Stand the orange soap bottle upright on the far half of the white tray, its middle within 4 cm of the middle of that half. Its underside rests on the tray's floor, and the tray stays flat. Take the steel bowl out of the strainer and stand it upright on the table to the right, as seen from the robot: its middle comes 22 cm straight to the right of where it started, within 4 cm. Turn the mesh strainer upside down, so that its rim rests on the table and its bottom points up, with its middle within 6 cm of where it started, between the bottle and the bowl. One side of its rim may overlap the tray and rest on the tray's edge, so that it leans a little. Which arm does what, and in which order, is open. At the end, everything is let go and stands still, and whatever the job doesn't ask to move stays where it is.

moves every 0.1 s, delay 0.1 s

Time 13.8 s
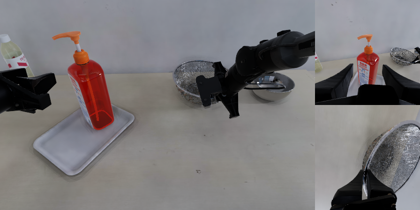C541 R542598369490586550482449584008 L441548330527519595596500473061

R500492501501500500493
R500481500503500501493
R500471500505500501493
R500461500507500501493
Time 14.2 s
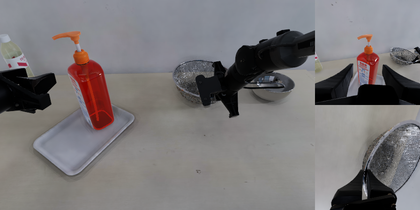C541 R542597369490586550482449584008 L441548330527519595596500473061

R500467501506500501493
R500478501504500501493
R500489501
R500491501
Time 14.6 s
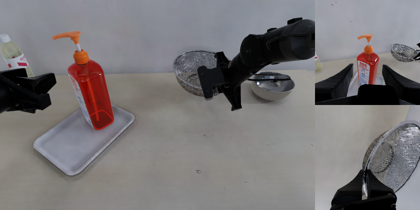C541 R542591369489584553482446582008 L441548330527519595596500473061

R500491502
R500491502
R500491502
R500492502
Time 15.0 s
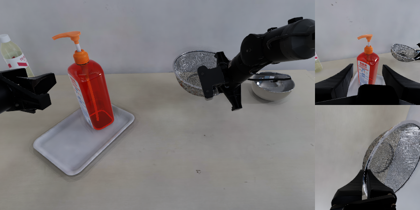C541 R542590369489584553482445582008 L441548330527519595596500473061

R500495501
R500498501
hold
hold
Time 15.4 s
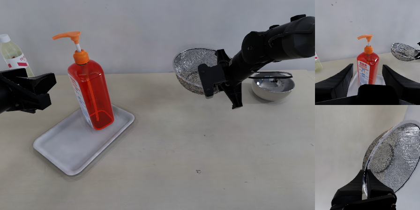C541 R542589369489583554482445581008 L441548330527519595596500473061

hold
R500488503506505505493
R499476506512509510493
R498467510516523525493
R498463512516533537493
R498465514514539548493
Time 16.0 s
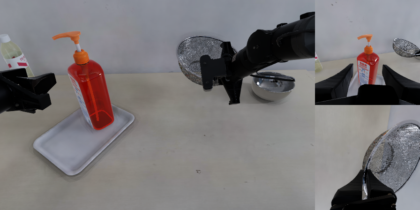C541 R541583371487577563494436577008 L441548330527519595596500473061

R498467514512540553493
R498472514510537552493
R499481510507524539493
R498482510508522541493
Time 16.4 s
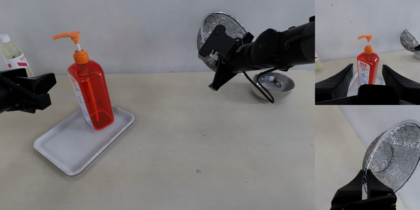C541 R541571376484557581565445552008 L441548330527519595596500473061

R496483512508521548493
R494480514508522556493
R494482516507521561493
R496487517506520562493
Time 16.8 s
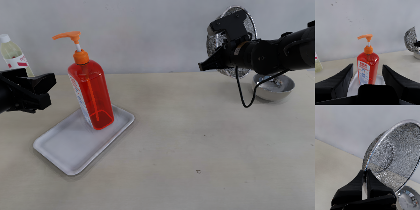C541 R540563380481540590595486526008 L441548330527519595596500473061

R496494518504516563493
R497497518503514564493
R496499518502511566493
R496499519501509565493
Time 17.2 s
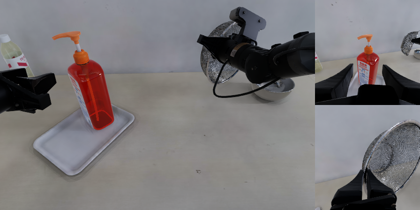C541 R539561385479524595589545508008 L441548330527519595596500473061

R496499520500507565493
R497499520499505564493
R498500517499503553493
R499502514498502543493
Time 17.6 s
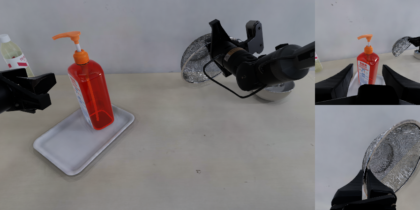C541 R537561391479510597537593499008 L441548330527519595596500473061

R500509509499501525493
R501516505500500512493
R502521502501500504493
R503523500
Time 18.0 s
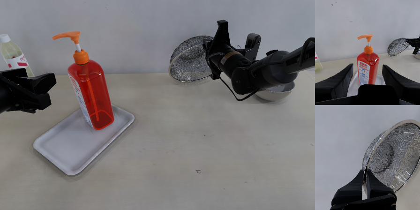C541 R536564394479504598502600496008 L441548330527519595596500473061

R503523495500500500514
R504525491498500499507
R505529485495500499509
R505533481492500498500
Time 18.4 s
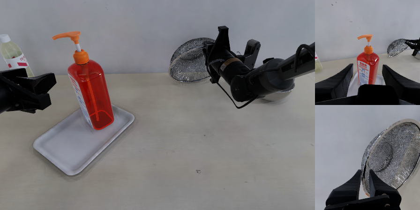C541 R537566393479501598500600499017 L441548330527519595596500473061

R506535476489500497512
R507533473488500497510
R507531472487500497521
R506531472486500497516
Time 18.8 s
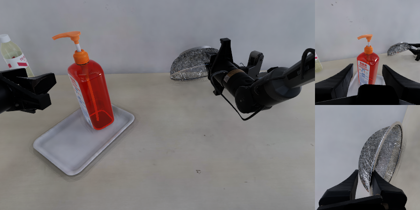C541 R539574386479510597502600490032 L441548330527519595596500473061

R505532475485500497524
R505533477485500496517
R504534481485499496525
R503536483485499497517
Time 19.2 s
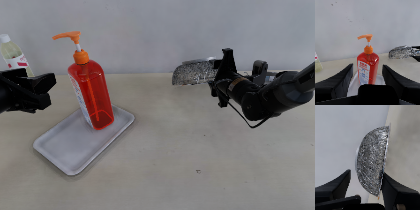C541 R540581379480523595505597477063 L441548330527519595596500473061

R502537486485499497525
R502538488485500496517
R502540491486500496517
R501542493486499496509
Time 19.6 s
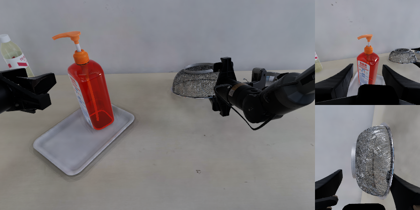C541 R541588376481535592507594465093 L441548330527519595596500473061

R500539495488499497505
R501534496490500497500
R500525496493499498500
R500518496495499498500
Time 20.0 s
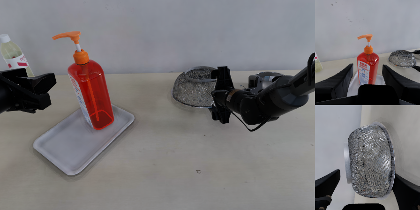C541 R541596375482544588509590457100 L441548330527519595596500473061

R500514496496499499500
R500513496496499499500
R500513496496499499500
R501513496497500499500
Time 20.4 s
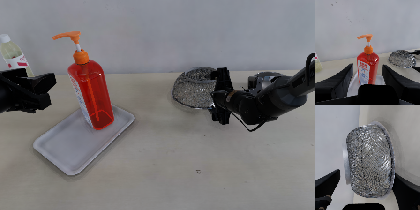C541 R541597375481545587509589456100 L441548330527519595596500473061

R501511497497500499500
R501508497
R501504498
R500502499
